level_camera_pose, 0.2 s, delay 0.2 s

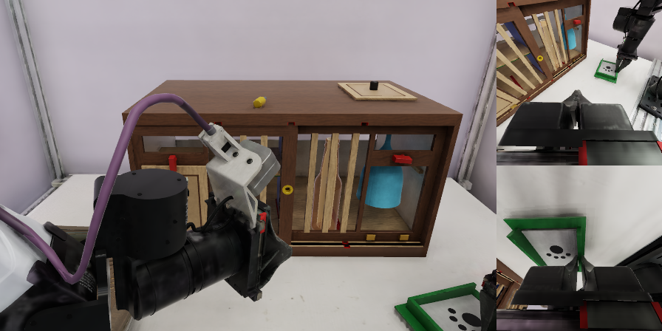R 331 396 320, -1 100 0, 27 0 -96, 6. L 42 260 344, 76 9 64, 65 1 -76, 0. Camera 425, 0 40 92, 100 0 0
R583599330499600500527500404006 L511565336576509564565501424000

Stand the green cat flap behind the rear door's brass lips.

R582600329500600500525500403000
